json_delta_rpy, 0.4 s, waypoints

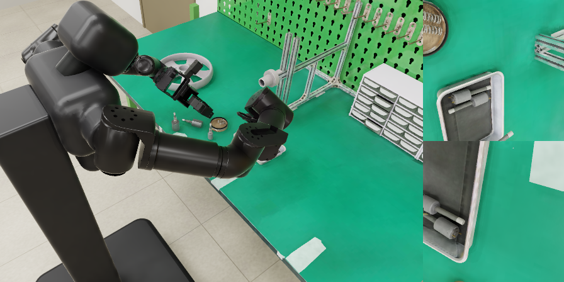R 565 -83 106, 30 41 -86, -31 90 32, 20. L 495 113 108, 58 -49 -65, -31 -87 37, 11. Camera -158 -785 1059, 42 57 -71, 81 -59 0

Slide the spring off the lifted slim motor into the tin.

{"right": {"position": {"x": 6.7, "y": 4.2, "z": -15.0}, "rotation": {"roll": -3.7, "pitch": 4.8, "yaw": -13.7}, "grip": 0.00}, "left": {"position": {"x": 6.2, "y": 6.9, "z": -10.2}, "rotation": {"roll": 15.1, "pitch": 7.5, "yaw": -3.9}, "grip": 0.00}}
